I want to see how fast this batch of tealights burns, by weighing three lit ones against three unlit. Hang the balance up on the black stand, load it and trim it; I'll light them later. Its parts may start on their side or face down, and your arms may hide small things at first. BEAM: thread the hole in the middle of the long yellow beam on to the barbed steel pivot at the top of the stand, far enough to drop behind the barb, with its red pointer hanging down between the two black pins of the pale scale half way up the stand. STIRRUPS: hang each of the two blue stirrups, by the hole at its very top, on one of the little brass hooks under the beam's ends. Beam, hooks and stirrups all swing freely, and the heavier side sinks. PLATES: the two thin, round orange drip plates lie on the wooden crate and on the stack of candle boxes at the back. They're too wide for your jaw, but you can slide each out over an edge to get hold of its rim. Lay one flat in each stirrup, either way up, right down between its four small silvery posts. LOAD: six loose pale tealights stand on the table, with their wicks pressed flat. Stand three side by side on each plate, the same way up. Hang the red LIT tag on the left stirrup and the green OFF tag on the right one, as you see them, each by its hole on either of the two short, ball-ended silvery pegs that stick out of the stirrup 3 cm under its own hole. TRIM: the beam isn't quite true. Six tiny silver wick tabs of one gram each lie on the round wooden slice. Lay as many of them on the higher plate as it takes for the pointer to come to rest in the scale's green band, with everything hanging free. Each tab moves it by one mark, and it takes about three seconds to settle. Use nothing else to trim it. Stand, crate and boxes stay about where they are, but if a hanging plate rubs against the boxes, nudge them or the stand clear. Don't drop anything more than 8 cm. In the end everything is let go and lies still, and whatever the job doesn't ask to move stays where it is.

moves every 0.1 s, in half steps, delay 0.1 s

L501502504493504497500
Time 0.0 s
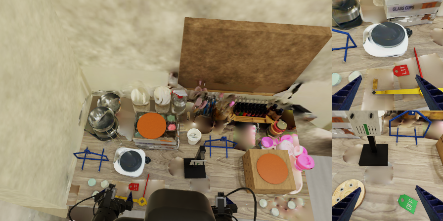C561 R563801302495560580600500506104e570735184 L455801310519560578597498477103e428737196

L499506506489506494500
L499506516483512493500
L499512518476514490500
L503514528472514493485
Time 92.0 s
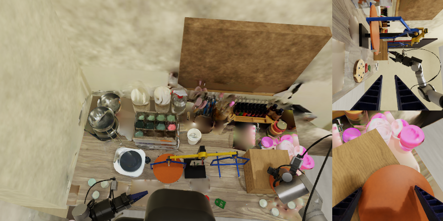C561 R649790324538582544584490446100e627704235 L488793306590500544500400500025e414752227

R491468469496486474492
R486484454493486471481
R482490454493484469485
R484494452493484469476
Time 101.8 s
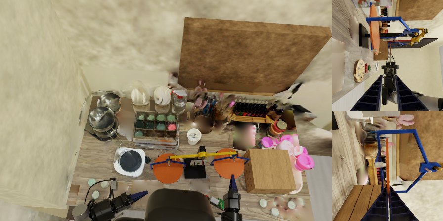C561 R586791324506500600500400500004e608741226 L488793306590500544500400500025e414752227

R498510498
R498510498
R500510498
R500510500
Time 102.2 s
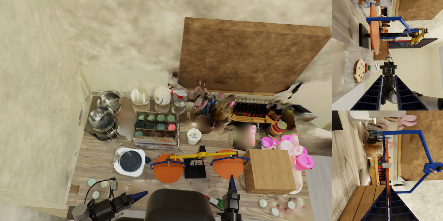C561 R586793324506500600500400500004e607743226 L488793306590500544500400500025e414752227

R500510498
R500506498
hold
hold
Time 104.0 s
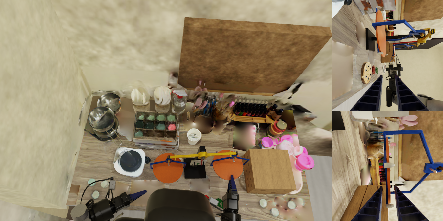C561 R586794324506500600500400500024e606743226 L485795308586514549517402497025e410748223

R498500468 L477506506510492533506
R497502450 L471506507510492535510
R496500444 L468506505512492534507
R497502438 L468506502512492534511
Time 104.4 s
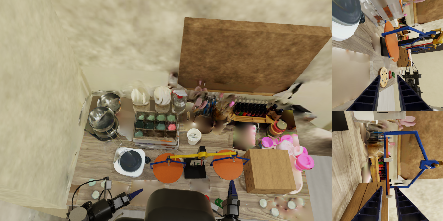C561 R585794316506500600500400500024e606742222 L479798309577530556542410491035e406741218

R497500438 L465506500512492534508
R497500450 L463504496512494532511e484466480
R497500462 L461506495512496532508e483466483
R499500480 L453508496514494534512
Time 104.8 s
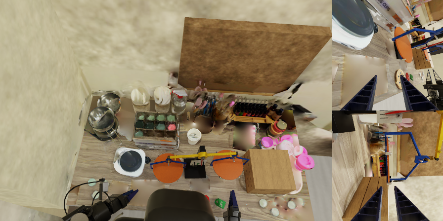C561 R584794305506500600500400500024e606740218 L470799309564543563564424486049e401733215

R501502492 L452508494516496534508
L451512488514496532510
L445514489514496532506
L441516488516496532500
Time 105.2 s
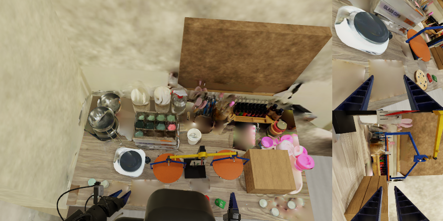C561 R584794304506500600500400500024e606740217 L460802308551550570581444481061e398726212

L435518489516496534500
L433524487516496532500
L431528488515496530500
L457520487510500521500
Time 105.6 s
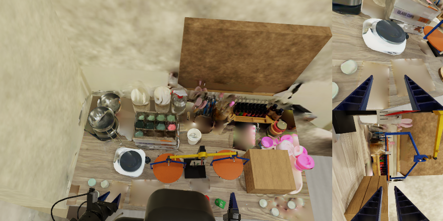C561 R584794304506500600500400500024e606740217 L445806306536550578592467478061e396721212

L458520491507500517500
L442526492512500522500
L444528492512500520500
L452526492509500517500
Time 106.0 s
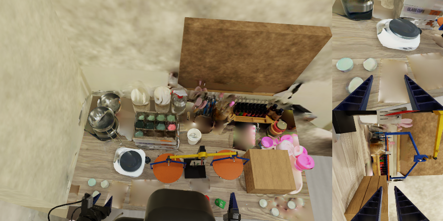C561 R584794304506500600500400500024e606740217 L436810305529549582595482477061e393720214

L455524496509500517500e501510504
L459524497507500515500
L467518498506500511500
L473514499505500507500
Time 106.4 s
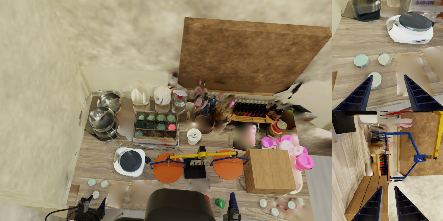C561 R584794304506500600500400500024e606740217 L428814304525547585597493476061e393721216

L484510499
L488508500503500504500
L488506500503502506500
L487508498503500506500
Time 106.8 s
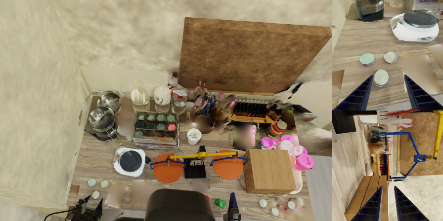C561 R584794304506500600500400500024e606740217 L425815304523546586597496476061e393723217

L488506500
L490506500503500504500
L488506500
L490508500503502504500
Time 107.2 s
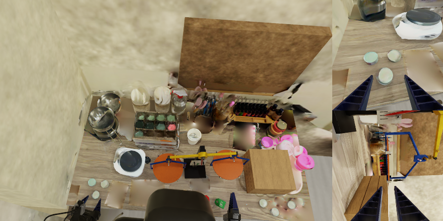C561 R584794304506500600500400500024e606740217 L422817304522545587597499476061e393723217

L494504501
hold
hold
hold
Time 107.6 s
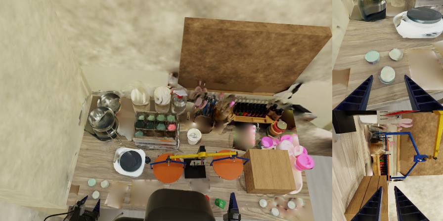C561 R584794304506500600500400500024e606740217 L422817304522544587597500475061e393725218

L500510510
L499520518
L500516514
L501516508
L501518508
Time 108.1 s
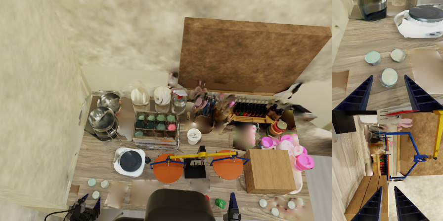C561 R584794304506500600500400500024e606740217 L421820307522544587597500475061e394727220

L502516510
L502514510
L501510506
L501510504
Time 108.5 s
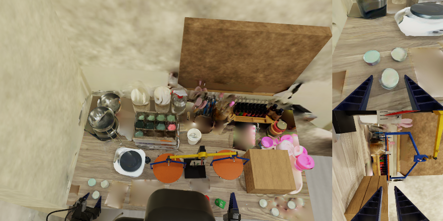C561 R584794304506500600500400500024e606740217 L422823308522544587597500475061e395730221

L500512502
L502512502
L500510502
L500506502500500500460
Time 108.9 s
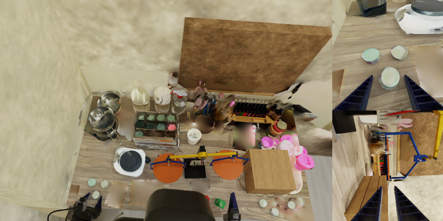C561 R584794304506500600500400500025e606740217 L422825309522544587597500475061e395731222

L500502500500500500460
L502500500500500500472
L502500500500500500490
L502500500500500500490
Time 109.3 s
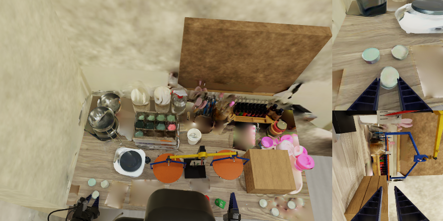C561 R584794304506500600500400500025e606740217 L422825309522544587597500475031e394730222

L500500500500500500490
L502476502
L502454502498502498490
L513454506493516495490
L524464510488528492490
L533474517486532490490
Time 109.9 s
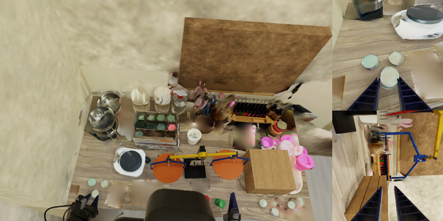C561 R584794304506500600500400500025e606740217 L424817310532548582594495466031e389722227

L540482519484534491490
L553480523485534495490
L560474528485530496490
L548478520489520498490
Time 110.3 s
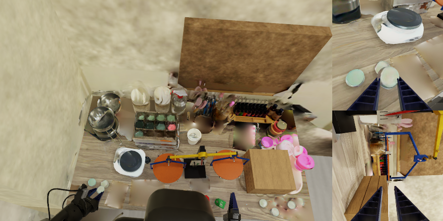C561 R584794304506500600500400500025e606740217 L434813314552554566583485447031e382714242

L547478522492516499490
L559478522488516500490
L568470531490520500490
L544480519494512499490
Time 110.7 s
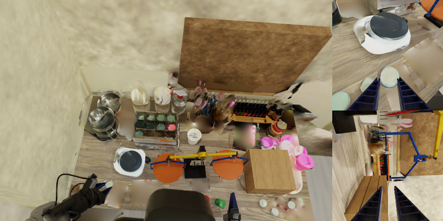C561 R584794304506500600500400500025e606740217 L444809319559559555577481439031e381710252

L542480517496510501490
L553480515492510503490
L569468524494512501490
L545478514496506501490
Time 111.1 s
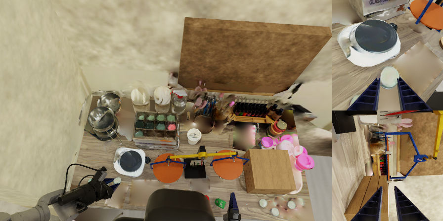C561 R584794304506500600500400500025e606740217 L454805322562562548572479434031e381709258

L544480509500506500490
L558478506500506500490
L573468510500506500490
L546476506
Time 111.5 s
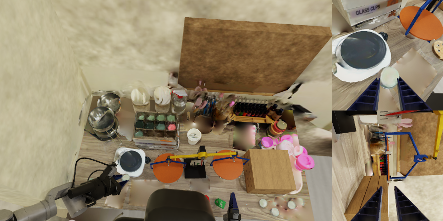C561 R584794304506500600500400500025e606740217 L465801324563564545570479432031e382713259

L547478502504502499490
L557480498506502501490
L575470499508502499490
L545482500
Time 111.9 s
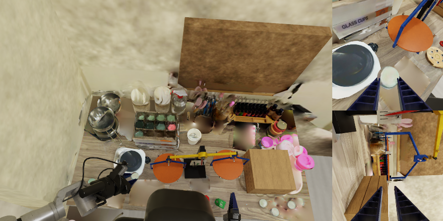C561 R584794304506500600500400500025e606740217 L476797324563563546569483430031e386723255

L549486500506496499490
L559490502509494503490
L577482499508494501490e555586480
L547488500506496501490
